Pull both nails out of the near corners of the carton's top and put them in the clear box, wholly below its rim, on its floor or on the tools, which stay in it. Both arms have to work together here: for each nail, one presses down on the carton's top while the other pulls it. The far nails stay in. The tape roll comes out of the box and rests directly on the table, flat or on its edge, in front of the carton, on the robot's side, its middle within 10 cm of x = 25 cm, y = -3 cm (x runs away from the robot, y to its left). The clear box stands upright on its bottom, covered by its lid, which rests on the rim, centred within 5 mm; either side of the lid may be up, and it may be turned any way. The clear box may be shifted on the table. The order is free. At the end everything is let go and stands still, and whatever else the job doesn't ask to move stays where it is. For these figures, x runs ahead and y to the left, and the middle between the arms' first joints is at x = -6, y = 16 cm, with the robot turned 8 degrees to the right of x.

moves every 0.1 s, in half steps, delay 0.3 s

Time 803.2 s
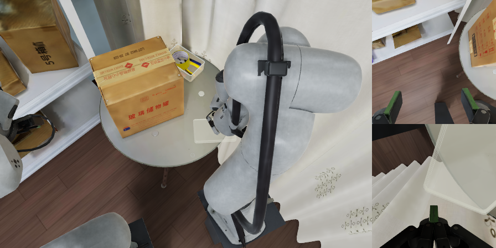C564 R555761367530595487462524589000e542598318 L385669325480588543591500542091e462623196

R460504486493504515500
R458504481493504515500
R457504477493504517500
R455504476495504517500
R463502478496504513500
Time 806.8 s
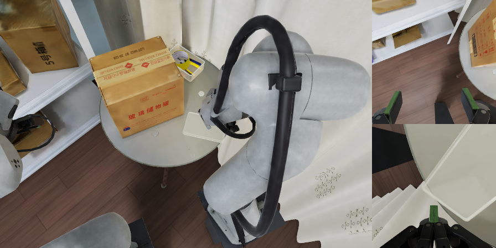C564 R539757367507599484460517590000e544597313 L385669325480588543591500542091e462623196

R474498574516502496500
R479504556509502497500
R483506549507502496500
R485506543506502495500
R487506542506500495500
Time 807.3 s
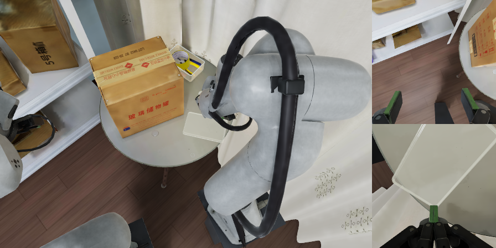C564 R535753381504600496460505591000e544597312 L385669325480588543591500542091e462623196

R489506536506500495500
R488506532
R489506530503500497500
R489504530503500497500
R488504532505498497500
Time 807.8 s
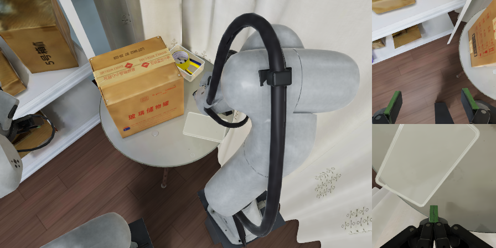C564 R533753387504600501461501592000e541598316 L385669325480588543591500542091e462623196

R490506526
R492506519
R494506513
R495506511
R493504510
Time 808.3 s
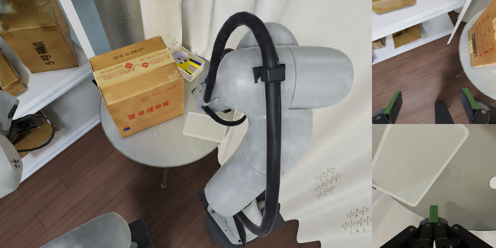C564 R532752390504600504461498592000e539598317 L385669325480588543591500542091e462623196

R493504510
R495504511
R498504508
R503504505
R504502501
hold
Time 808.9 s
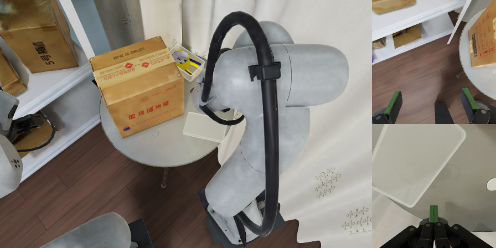C564 R531753391505600504460498592000e537598318 L385669325480588543591500542091e462623196

hold
hold
hold
R499498498
R499498498
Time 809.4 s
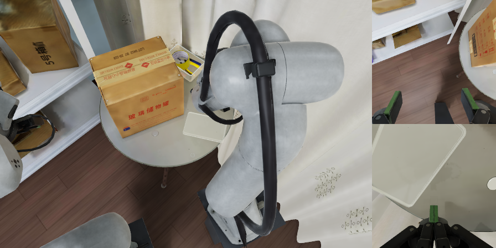C564 R532754392506600504460499592000e536599320 L385669325480588543591500542091e462623196

R499498498
R499498498
R497520497
R497544497
R499560496
R504572495
R507560483495496496500
R509542476494496500500
R507522471493496504500
R502510465493498508500
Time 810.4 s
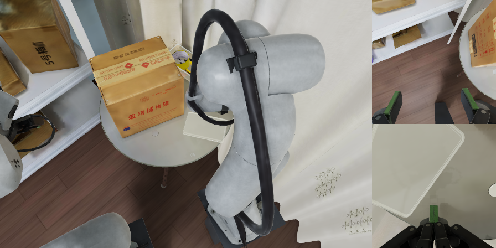C564 R530759391503600504462497593000e530601325 L385669325480588543591500542091e462623196

R498504458496498507500
R495502448496496507500
R494498457496496505500
R494494458
R496494463
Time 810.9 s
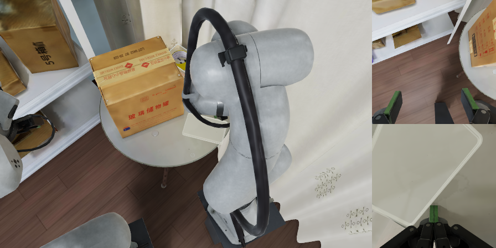C564 R530764386502600501462500593000e527602329 L385669325480588543591500542091e462623196

R494494465
R494494471
R494494473
R492496472
R492496470
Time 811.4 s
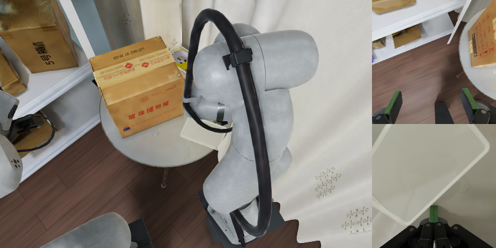C564 R529764381501600499462501592000e529601327 L385669325480588543591500542091e462623196

R491496468
R490496472
R490496478
R493496483
R493496488
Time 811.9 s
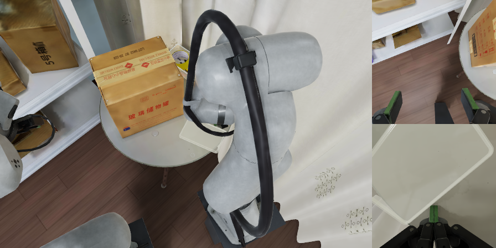C564 R529764378501600499461501592000e530601325 L385669325480588543591500542091e462623196

R493496489
R495496490
R495496490
R496498493
R499498498
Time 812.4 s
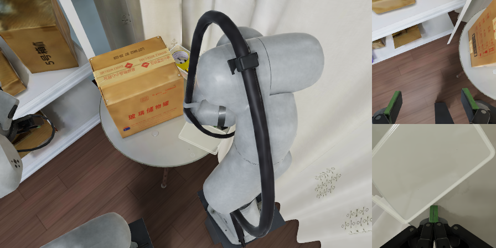C564 R529764376500600499461501592000e530600324 L385669325480588543591500542091e462623196

hold
hold
hold
hold
R500500487492500498500
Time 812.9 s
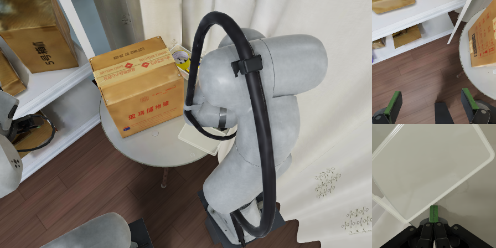C564 R528763375500600500460500592000e531600323 L385669325480588543591500542091e462623196

R498500472488500498500
R498500472488502498500
R495498467485502500500
R494498465484500499500
R494498465484500499500
R496498472488500498500
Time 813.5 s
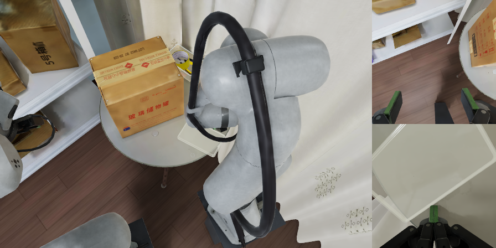C564 R528763373501600497461503592000e532600322 L385669325480588543591500542091e462623196

R497498474488500498500
R497498474488500498500
R496498472488500498500
R495498474488502498500
R497498476490502499500
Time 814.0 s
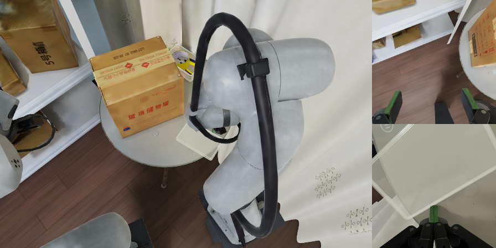C564 R527763369502600491460509591000e533599321 L385669325480588543591500542091e462623196

R497498482492500500500
R498498487494500500500
R498498491494500500500
R498498491
R498498493
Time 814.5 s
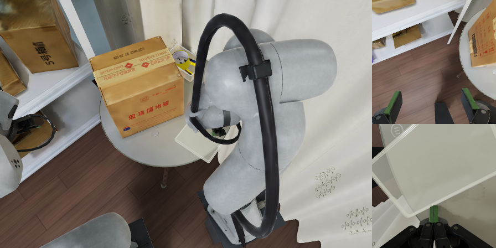C564 R527763366503599487461513591000e534599320 L385669325480588543591500542091e462623196

R500498494
R499498498
hold
R499498504
R498498506
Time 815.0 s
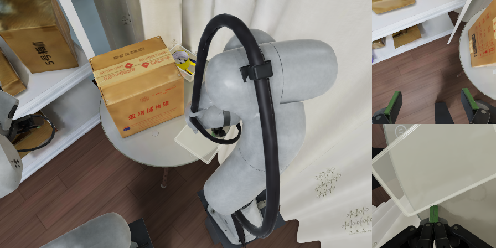C564 R527763364503599485461515591000e534599320 L385669325480588543591500542091e462623196

R501498504
R501500504
hold
hold
hold
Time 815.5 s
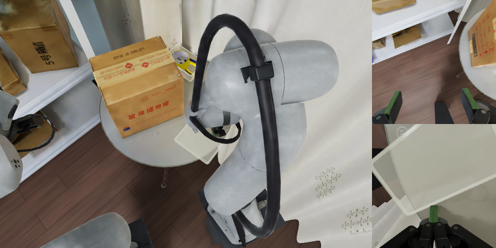C564 R527763364503599484461516591000e534599319 L385669325480588543591500542091e462623196

hold
R503474505500500500527
R505446510500500500527
R505438518502512499524
R503438524504526499514
R506450529504538499505
R508462530505546497500
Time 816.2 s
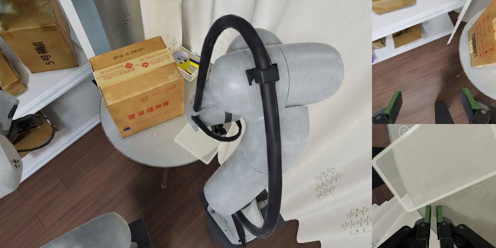C564 R527760365503598483461517590018e536598317 L385669325480588543591500542091e462623196

R511472534503552497500
R510476536503554497500
R509478538501556496500
R509480540501558496500
R507480540501558496500
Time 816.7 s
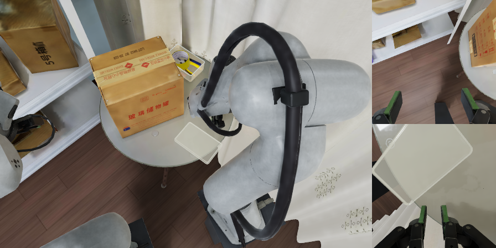C564 R526752370499599484484515597027e543597309 L385669325480588543591500542091e462623196

R507482540501558496500
R505484539501558496500
R504484541502558494500
R502488542500556494500
R499490544500556494500
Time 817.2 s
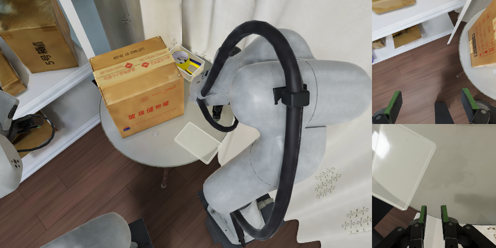C564 R526748378495599486518514597027e544597309 L385669325480588543591500542091e462623196

R496492547500556494500
R496496549500556494500
R487498563497540495500
R478500575497526495500
R470502587495514494500
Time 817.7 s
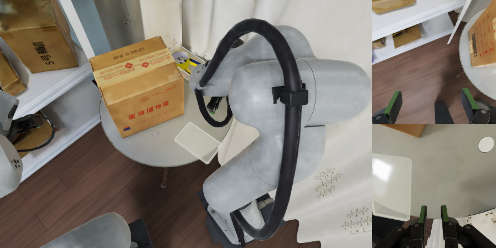C564 R524744385491599490550513585027e543597310 L385669325480588543591500542091e462623196

R474508572495508494500
R468516572495504494500
R463520574495502494500
R456520583495502494500
R467520567495500494500
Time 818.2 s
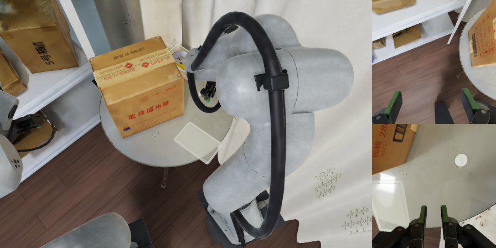C564 R519741397489599491562514577027e538598316 L385669325480588543591500542091e462623196

R466522571495500496500
R463524574495500496500
R458524585
R467524569
R464526571
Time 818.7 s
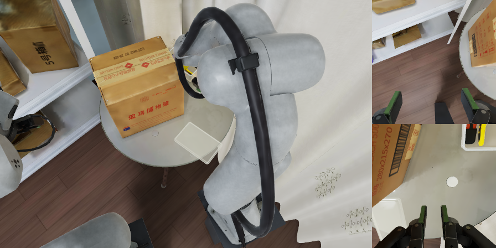C564 R512741409489599490563515576027e530601325 L385669325480588543591500542091e462623196

R467528569495498496500
R465526569
R468526565
R478528552
R485528543496502499500
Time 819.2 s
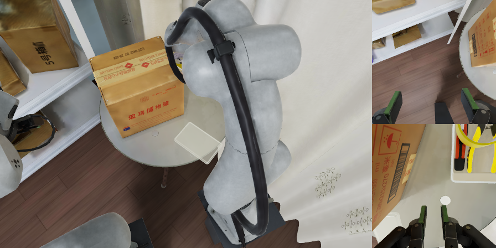C564 R504740421489599489563516576027e523605333 L385669325480588543591500542091e462623196

R489528536
R491526531
R494526527
R494526525
R497526524
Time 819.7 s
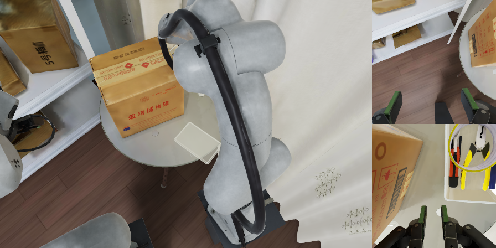C564 R499740429488599488563517576027e518609339 L385669325480588543591500542091e462623196

R497526524
R497526522
R499526516
R503526511
R506526508
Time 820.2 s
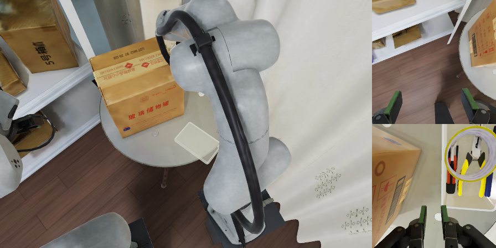C564 R497740433488599488562517577027e517611341 L385669325480588543591500542091e462623196

R507526506
R507524504
R503516503
R501508502
hold
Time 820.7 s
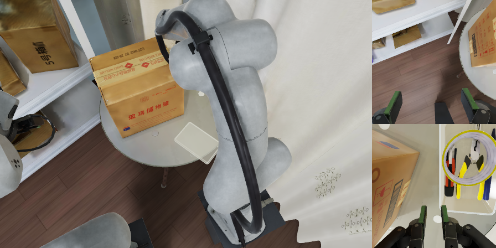C564 R496742434488598487562517576027e516612343 L385669325480588543591500542091e462623196

R499496504
R501496502
R501496502
R501496502
R501496502
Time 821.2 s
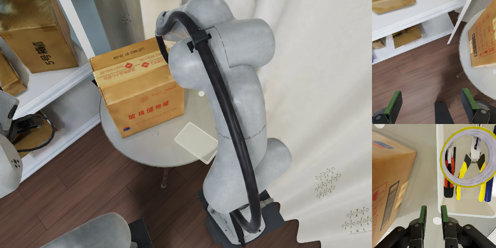C564 R497744434489598486563518575027e516614344 L385669325480588543591500542091e462623196

R501496502
R501496502
R501496502
R501496502
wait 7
R503500497
R502518499
R502534499
R502546499
R501550498
R499552496
R495548494
R491544495
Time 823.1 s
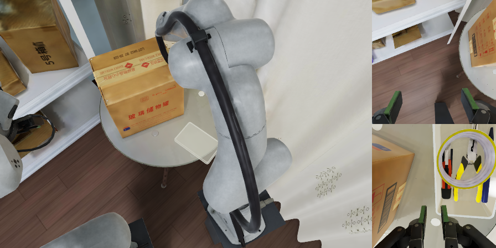C564 R497745436489599488564516575027e516614345 L385669325480588543591500542091e462623196

R491542495
R491540495
R491540495
R491536495
R491530495497496503500
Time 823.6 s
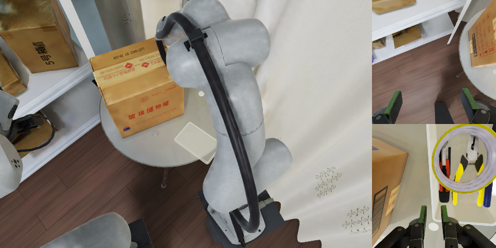C564 R498750436490599488564516575027e514616347 L385669325480588543591500542091e462623196

R491524495497496503500
R490520497498496506500
R490518499498496506500
R490518499
R494518498
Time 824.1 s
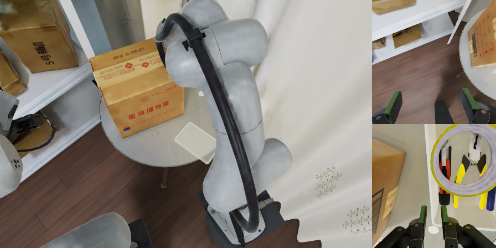C564 R498753435491599487565516575027e514617348 L385669325480588543591500542091e462623196

R496514501
R497508503
R497502503
hold
R500496500
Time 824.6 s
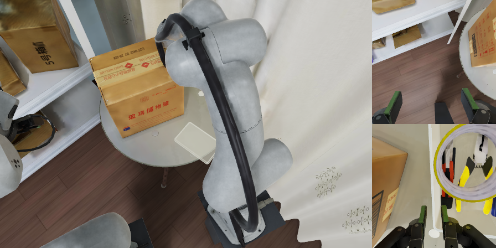C564 R497755435489598486563518576027e514618349 L385669325480588543591500542091e462623196

hold
hold
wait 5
R501498496500500500473
R501498496500500500473
R501498496500500500476
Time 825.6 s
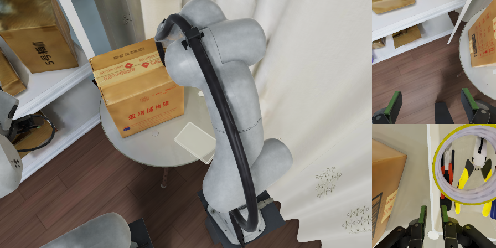C564 R497755435489598487563518576027e513619350 L385669325480588543591500542091e462623196

R501498496500500500486
R501498496500500500493
R501498496500500500493
R499498496498500499493
R499500496
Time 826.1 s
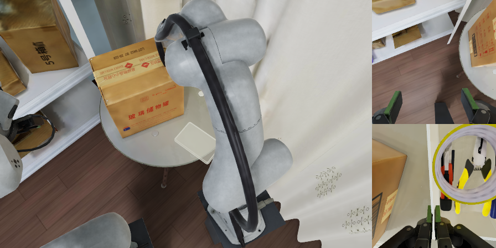C564 R497755435488598487563518576007e514619349 L385669325480588543591500542091e462623196

R499500496
R499500496
R501500496
R499484496
R501468496
R501452496
R503442497
R503454497
R503472497
R506484500502502494500
R506490502502502494500
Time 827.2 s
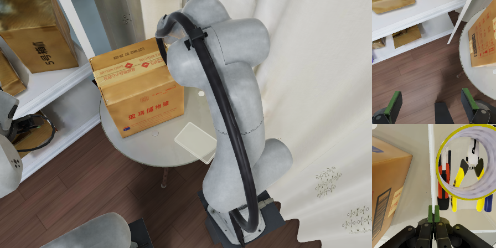C564 R496750435487598486562519576004e515617348 L385669325480588543591500542091e462623196

R508490502502502494496
R508490502502502494496
R505490504502502494496
R503492503
R501494502
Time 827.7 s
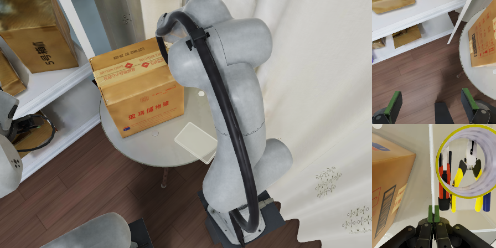C564 R496748435487598485562520576004e515616347 L385669325480588543591500542091e462623196

R499496502
hold
hold
hold
hold
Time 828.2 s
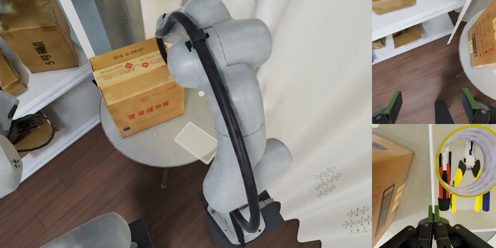C564 R497747435489598486563518575004e515615346 L385669325480588543591500542091e462623196

R514500475502502501496
R528500448502504501496
R528500450
R534500435502504501496
R536498427502506499496
R531500440
R533498433504506499496
R536498427504506501496
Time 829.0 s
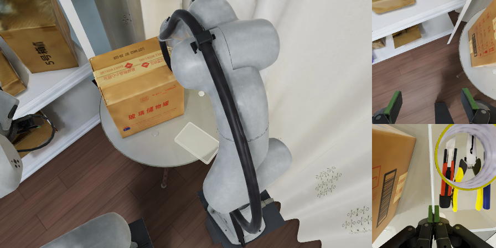C564 R501747428489598486565518574004e518611342 L385669325480588543591500542091e462623196

R530498442504504501496
R534496437504506501496
R537494432504506499496
R531494447504506499496
R533494439504506499496
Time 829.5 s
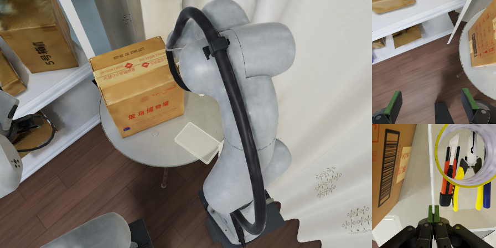C564 R507748415489598486567518572004e522606335 L385669325480588543591500542091e462623196

R537494434506506500496
R530494448506506500496
R532494441506508502496
R532494436506508502496
R525494451506506502496
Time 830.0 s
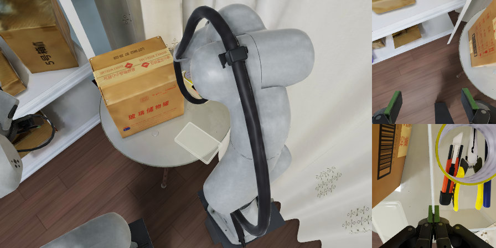C564 R514748403489598486570517570004e528602327 L385669325480588543591500542091e462623196

R527494444506504500496
R529496438509504497496
R530500428512498493496
R529502423517494493496
R519500445514496496496
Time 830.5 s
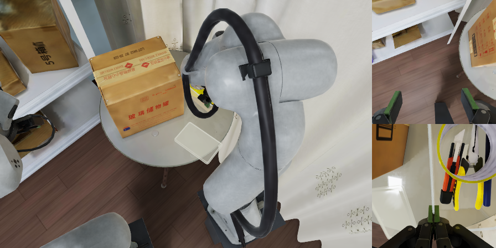C564 R519749391490599487571517568004e535599319 L385669325480588543591500542091e462623196

R515500450514496496496
R512500460514496496496
R512502466514494494496
R509500476512496495496
R510502482511498497496
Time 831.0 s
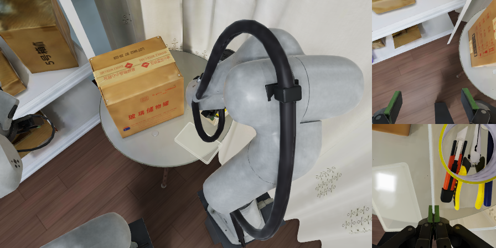C564 R523751378496600492569509572004e541597310 L385669325480588543591500542091e462623196

R511502493511498497496
R511504497509498497496
R511504499509500497496
R509508505507500498496
R508512507
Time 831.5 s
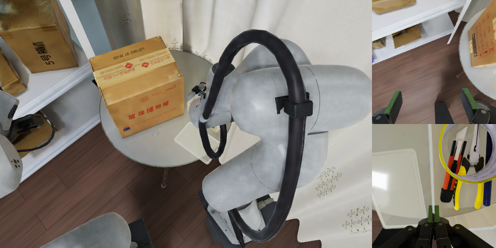C564 R524753371499600497566503575004e543596306 L385669325480588543591500542091e462623196

R510516509
R511514512
R511512512
R511510512
R511510512
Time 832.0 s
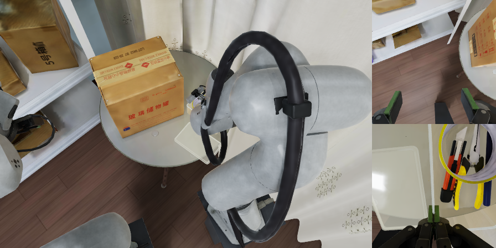C564 R524754369499600500565501576004e543596305 L385669325480588543591500542091e462623196

R511510512
R511508512
R511508512
R512506510
R508504509
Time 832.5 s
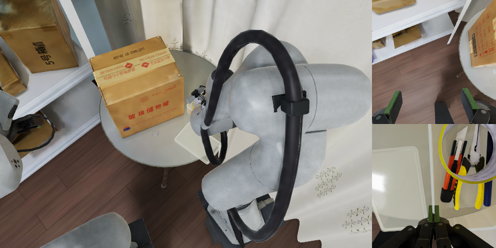C564 R524754369499600500565500576004e543596306 L385669325480588543591500542091e462623196

R505500510
R502498509
R500496506
R497496503
R498496501
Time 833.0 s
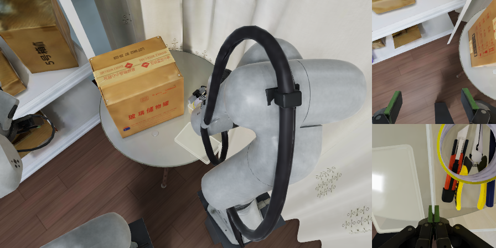C564 R525756370500600500566500575004e541597309 L385669325480588543591500542091e462623196

R498496499
R498496499
R498496499
R498496499
R498496499
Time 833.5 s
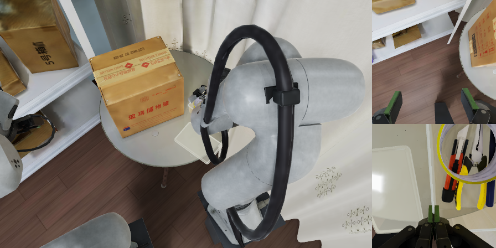C564 R525756371500600500566500575004e541597309 L385669325480588543591500542091e462623196

R496496499
R497496497
R497498497
R499498498499502502524
R499498498499502502524
R499498498500500500522
